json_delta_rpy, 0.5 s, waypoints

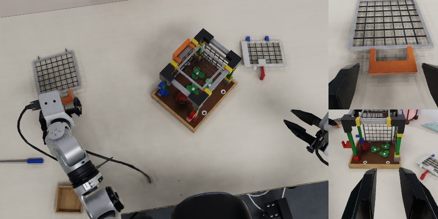R 267 -236 176, 68 67 -29, 70 -71 0, 25. L 395 310 32, 78 14 -60, 19 -98 1, 72. Camera 81 62 938, 29 -2 -96, -8 -100 0

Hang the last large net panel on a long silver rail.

{"right": {"position": {"x": 0.0, "y": 0.2, "z": -0.3}}, "left": {"position": {"x": 23.8, "y": 3.3, "z": -18.6}, "rotation": {"roll": 0.0, "pitch": 0.1, "yaw": 1.5}, "grip": 0.89}}
